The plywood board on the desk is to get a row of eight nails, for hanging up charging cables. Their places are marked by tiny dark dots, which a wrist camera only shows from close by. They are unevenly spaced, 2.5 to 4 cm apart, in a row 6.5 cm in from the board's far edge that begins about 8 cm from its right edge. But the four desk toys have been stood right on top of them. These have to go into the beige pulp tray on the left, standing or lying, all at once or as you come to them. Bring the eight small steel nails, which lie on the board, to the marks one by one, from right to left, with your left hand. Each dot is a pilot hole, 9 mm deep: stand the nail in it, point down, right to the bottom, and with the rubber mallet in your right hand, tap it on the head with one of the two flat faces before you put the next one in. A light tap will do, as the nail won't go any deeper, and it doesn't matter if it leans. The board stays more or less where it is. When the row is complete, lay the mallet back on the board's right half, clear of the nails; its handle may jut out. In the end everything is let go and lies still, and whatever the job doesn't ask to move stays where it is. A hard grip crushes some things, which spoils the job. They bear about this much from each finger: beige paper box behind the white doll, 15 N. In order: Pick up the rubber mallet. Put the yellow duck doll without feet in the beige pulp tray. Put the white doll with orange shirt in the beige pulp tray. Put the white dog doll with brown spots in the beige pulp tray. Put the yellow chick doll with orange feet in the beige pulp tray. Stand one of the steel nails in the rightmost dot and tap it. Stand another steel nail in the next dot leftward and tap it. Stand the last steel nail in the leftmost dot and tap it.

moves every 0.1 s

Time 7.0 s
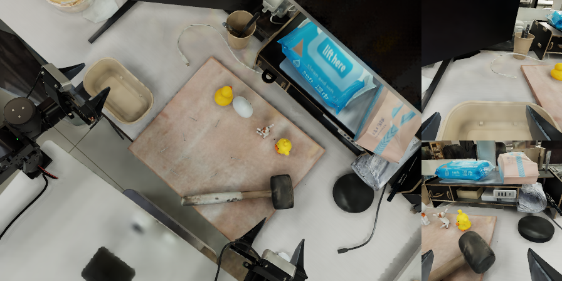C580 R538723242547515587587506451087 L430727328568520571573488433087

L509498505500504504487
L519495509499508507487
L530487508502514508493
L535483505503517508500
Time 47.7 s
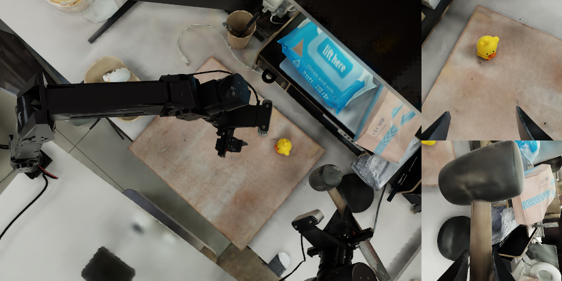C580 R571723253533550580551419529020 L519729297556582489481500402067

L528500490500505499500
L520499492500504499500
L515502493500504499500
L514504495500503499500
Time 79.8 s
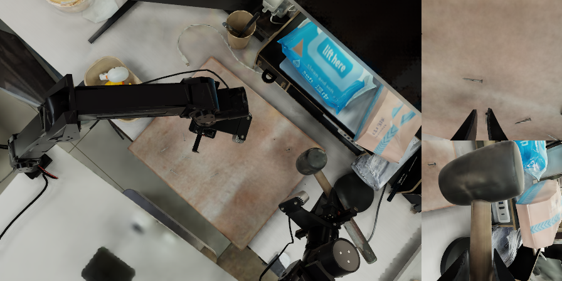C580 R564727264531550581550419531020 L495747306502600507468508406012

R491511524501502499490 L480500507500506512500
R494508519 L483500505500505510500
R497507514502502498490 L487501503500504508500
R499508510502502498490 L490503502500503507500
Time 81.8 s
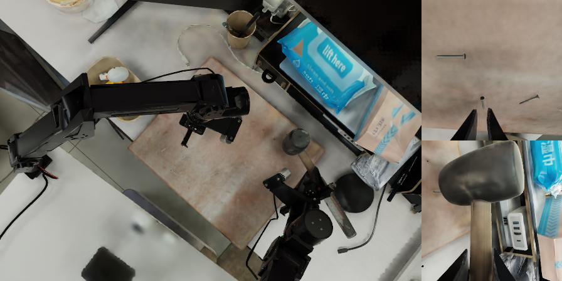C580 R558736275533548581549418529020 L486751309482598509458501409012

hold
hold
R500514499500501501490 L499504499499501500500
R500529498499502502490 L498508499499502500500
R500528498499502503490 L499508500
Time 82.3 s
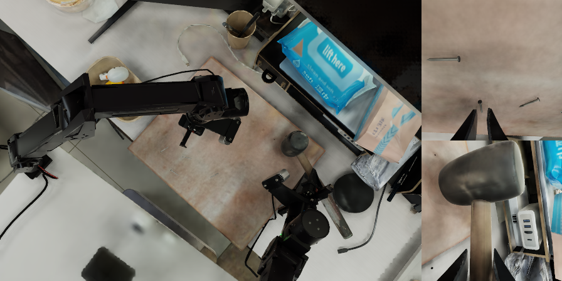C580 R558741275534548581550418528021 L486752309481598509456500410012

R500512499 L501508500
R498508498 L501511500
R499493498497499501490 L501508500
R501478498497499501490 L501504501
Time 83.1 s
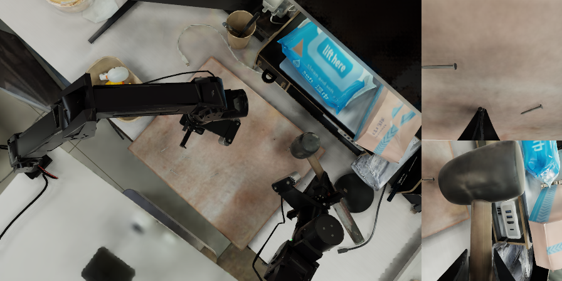C580 R562733272534549580552419528020 L486754309481598509456500410001

R509479492 L500504501
R505478493 L501503501
R504477494 L501503500
R502488497 L501503500
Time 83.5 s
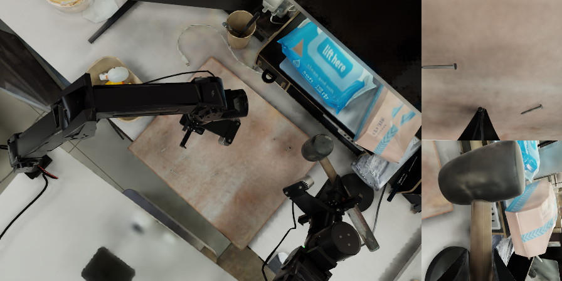C580 R567724270535548580551418527020 L486754309481598509455500410001

R497498499 L501503501
R496502500 L500498501
R497500500 L501492500
R498499501 L500488500501499497499
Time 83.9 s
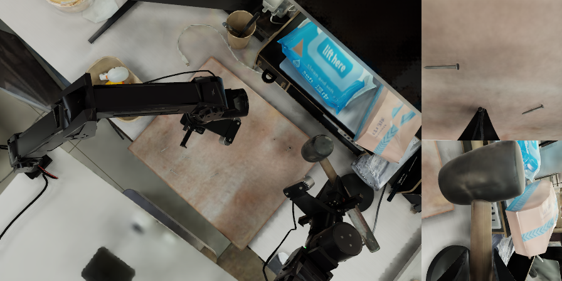C580 R567724269534549580551419528020 L486754309482598509456500410001

R498499501 L499486500502498495499
L501484500502498494499
L503484499502498494499
L502486499502498494499
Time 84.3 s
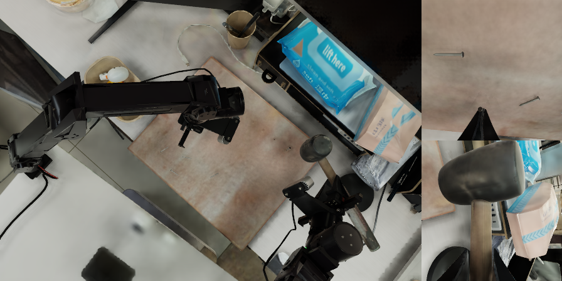C580 R566723269533550580551419529020 L486751309486599510457503410001

L501486499502497494499
L502485500502497494499
L501488500502498496499
L501492500
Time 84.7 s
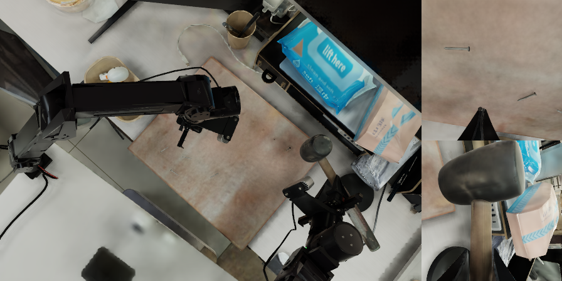C580 R566723269533550580551419529020 L486748309492599511460507409001

L500494500
L500493501
L500493501
L500493501
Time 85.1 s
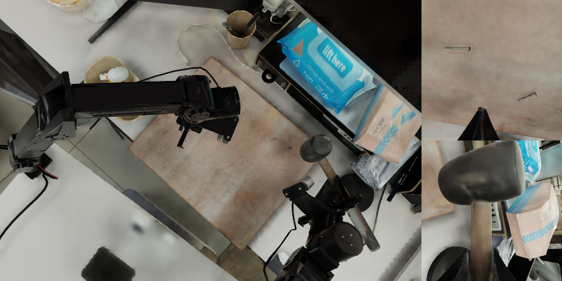C580 R566723269533550580551419529020 L486748309492599512460508409001

L500494500
L501497500
L500498500
hold
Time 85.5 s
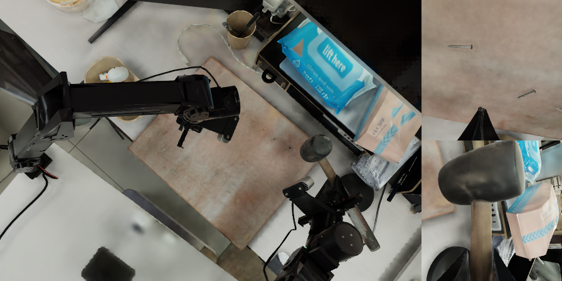C580 R566723269533550580551419529020 L486747309492599512460508409001

hold
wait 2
L508496498499498495499
L515492497498495489499
L523494495497493483499
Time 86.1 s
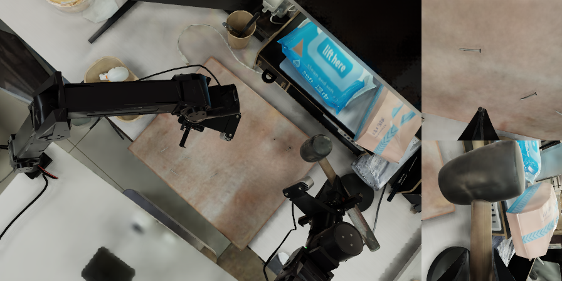C580 R566723269533550580551419529020 L489745309500599513465512407001

L526498494497492481499
L528501494497492480499
L529501493497492480499
L530500493497492479499
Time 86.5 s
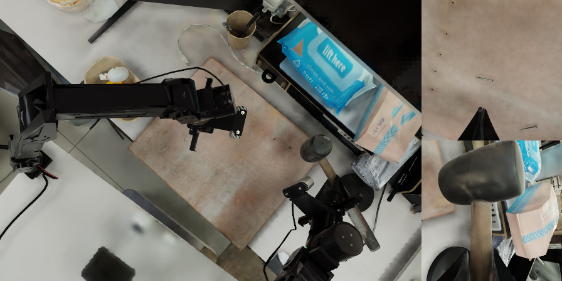C580 R566723269533550580551419529020 L496745307519598512476516404001

L531499494497492479499
L531498494496491479499
L531498494496491479499
L531497494497492478499
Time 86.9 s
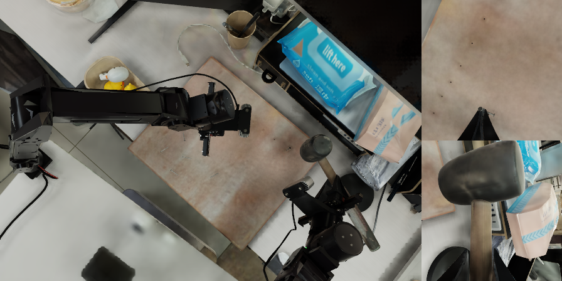C580 R566723269533550580551419529020 L505746305540591513491517402001

L531496495497492478499
L531495495497492478499
L531495495497492478499
L531495495497492478499
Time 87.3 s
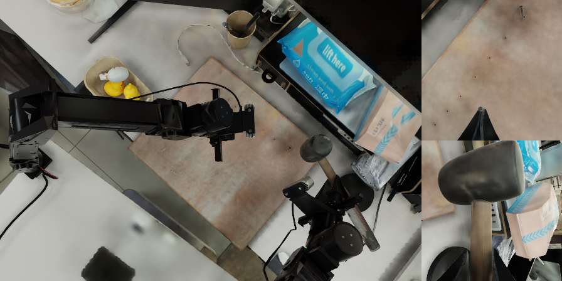C580 R566723269533550580551419529020 L516746303562577515506514401001

L531496497498491478499
L529499497498491479499
L527499496498492479499
L519497497498494485499
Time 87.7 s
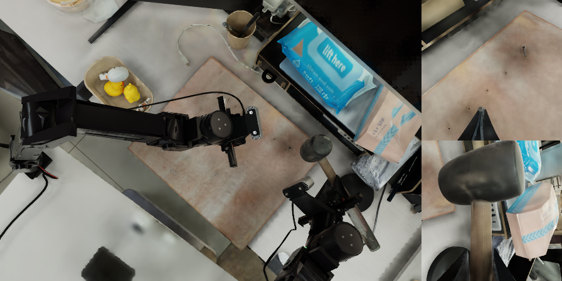C580 R566723269533550580551419529020 L524747301576562521519509402001

L516497497498495487499
L516499497499494486499
L514503496499495487499
L510500498499497491499
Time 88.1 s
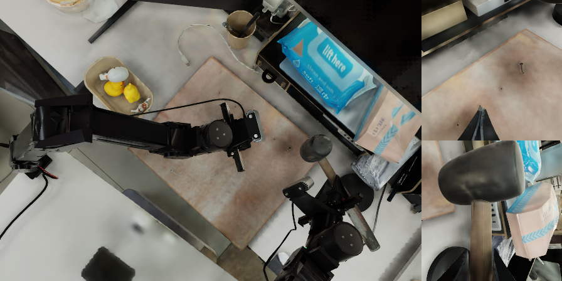C580 R566723269533550580551419529020 L528748300581553524525505403001

L508498499499497492499
L507500498500497492499
L507503496500497492499
L507503496499497492499
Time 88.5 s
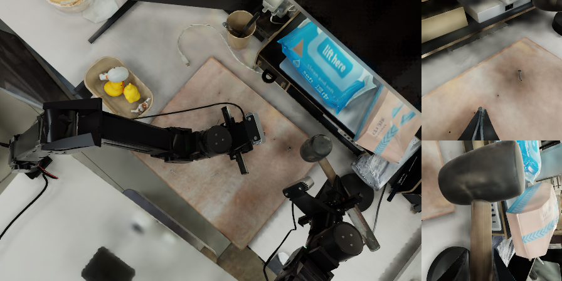C580 R566723269533550580551419529020 L530749299584547527529503404001

L507502497499497492499
L506501498500498494499
L504500499500499496499
L502498500500500497499
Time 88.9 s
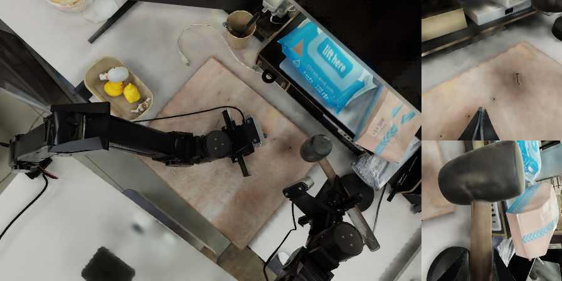C580 R566723269533550580551419529020 L532750298586542529531501405001

L502498501
L502498500
L502498500
hold
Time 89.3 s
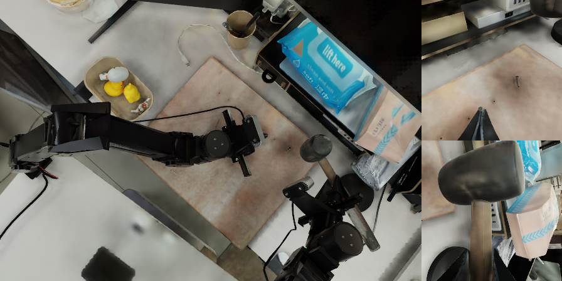C580 R566723269533550580551419529020 L532750298587541529531500405001

hold
hold
hold
L506500499
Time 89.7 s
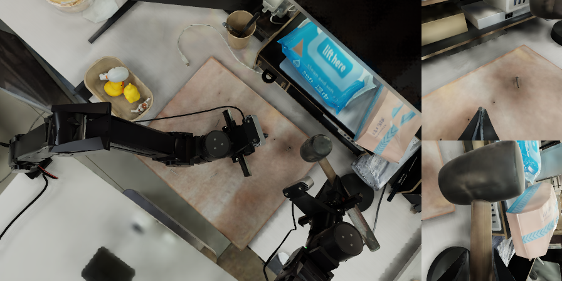C580 R566723269533550580551419529020 L533750298587540529532500405001

L510500498
L511500497
L508501496
L507501496
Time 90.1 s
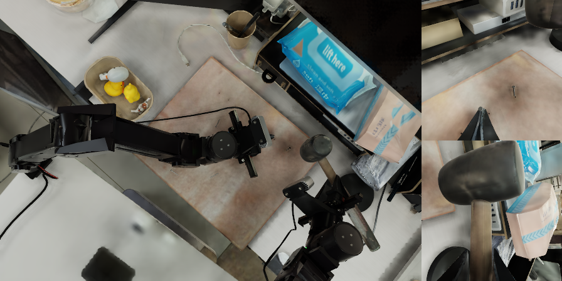C580 R566723269533550580551419529020 L537749297587540528531500405001

L504501498
L504501499
L505501499
L504502498
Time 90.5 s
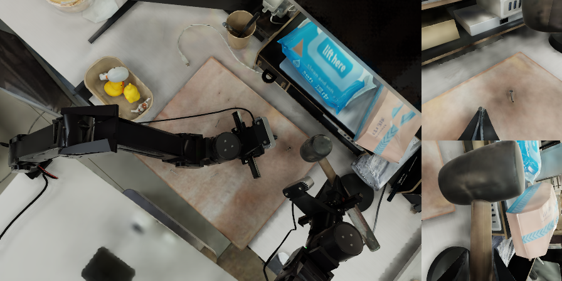C580 R566723269533550580551419529020 L538750297587540528531500405001

L501504499
L500503499
hold
hold
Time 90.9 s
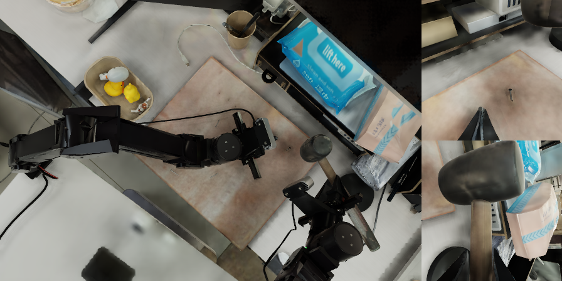C580 R566723269533550580551419529020 L539751296587540528531500405001

hold
L500502500
L500505499
L500507500
L500504500
